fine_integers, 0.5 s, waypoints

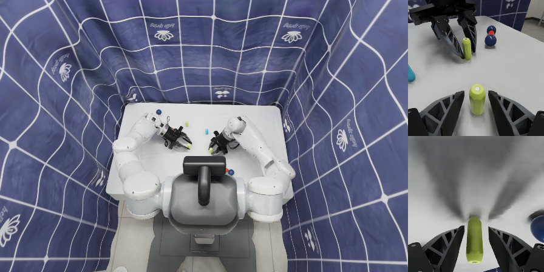R 364 -27 28, -22 53 -82, -92 -39 0, 32. L 392 102 30, -32 -80 -50, -93 38 -1, 32. Camera -177 -8 1230, 47 2 -88, 3 -100 0
36397,-2672,2798,-22599,15047,7113,3207,39230,10154,3017,12126,-18166,7099,3236

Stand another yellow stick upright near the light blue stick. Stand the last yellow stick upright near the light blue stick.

36980,-5657,9298,-24023,13183,6040,3246,40133,13680,8517,12188,-18224,6912,3258
